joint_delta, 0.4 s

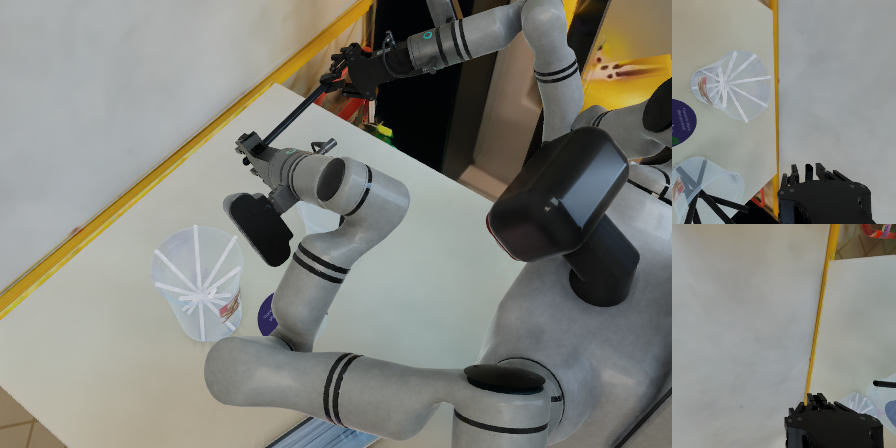R joints 35 110 -54 -113 -128 -91 266, 479 -154 317, 74 51 -43, -50 -1 -87, 11. L joints -66 -97 100 112 150 99 -332, 474 32 315, 75 -27 -61, 63 1 77, 33. Camera -21 495 1088, 35 -47 -81, -80 -60 0

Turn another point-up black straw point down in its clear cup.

R523459463518502505455496 L530542442580443562505501
